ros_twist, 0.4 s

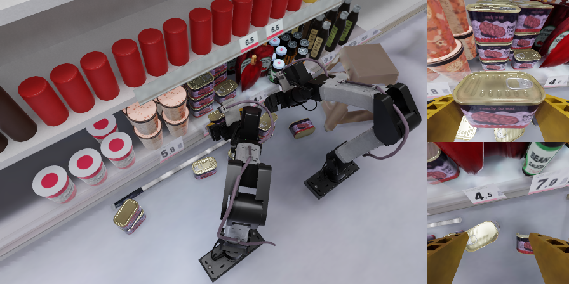R 323 -241 192, 52 -6 -85, -20 -98 -5, 94. L 359 6 233, 88 -11 -46, -10 -99 5, 92. Camera -108 379 1060, 43 -30 -86, -57 -82 0

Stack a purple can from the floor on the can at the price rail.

right_twist: {linear: {x: -0.095, y: -0.098, z: -0.067}, angular: {x: 0.08, y: 0.46, z: -0.10}}
right_gripper: {position: 0.094}
left_twist: {linear: {x: 0.065, y: -0.116, z: 0.013}, angular: {x: 0.02, y: -0.36, z: 0.07}}
left_gripper: {position: 0.068}
